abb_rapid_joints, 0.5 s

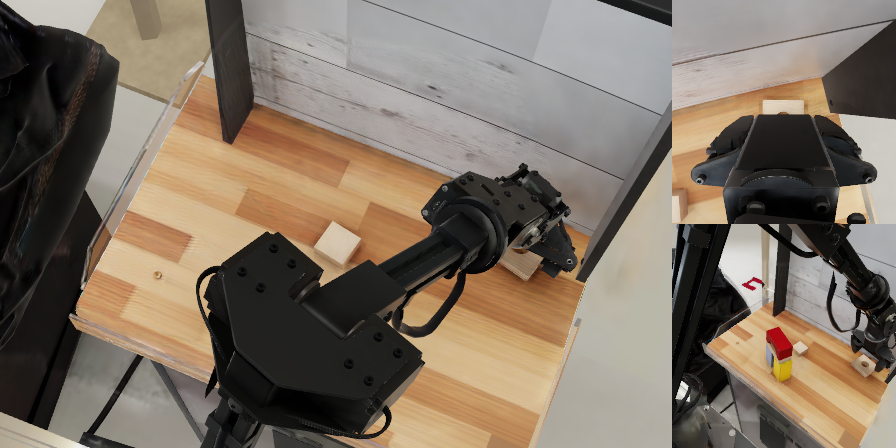R joints -20 28 16 5 27 -9, 370 -141 48, 32 -10 -94, -28 -96 1, 55. Camera 2 -121 908, 35 14 -93, 37 -93 0
MoveAbsJ [-19.7,28.3,15.9,5.2,27.4,-9.0], vmax, fine, tool0;
g_MoveTo 54.9;

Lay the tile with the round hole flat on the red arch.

MoveAbsJ [-19.6,30.3,17.3,5.5,24.5,-9.1], vmax, fine, tool0;
g_MoveTo 55.2;
